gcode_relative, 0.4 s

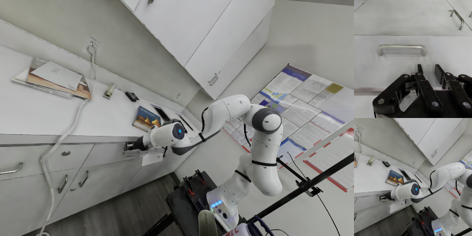R 501 403 -76, 49 -1 -87, 2 100 0, 30. Camera 156 789 374, 49 -83 -26, -59 -54 61

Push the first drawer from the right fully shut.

G91 G1 X-26.2 Y-2.6 Z13.0 A-0.1 B-0.2 C0.0 S70.6
